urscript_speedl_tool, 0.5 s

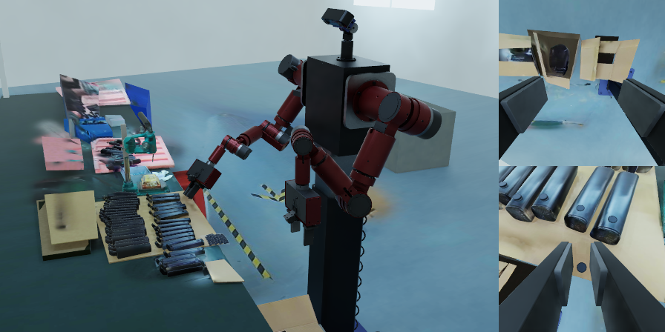R -253 855 1996, -57 71 -42, -60 0 80, 17. L 155 715 1370, 2 100 0, -34 1 94, 78. Camera 879, 0 34 94, 100 0 0

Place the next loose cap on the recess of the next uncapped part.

speedl(in_tool([0.003, 0.000, -0.001, 0.01, -0.01, 0.00]), a=5) # right
rq_move(234) # right
speedl(in_tool([0.000, 0.000, 0.000, 0.00, 0.00, 0.00]), a=5) # left
rq_move(1) # left
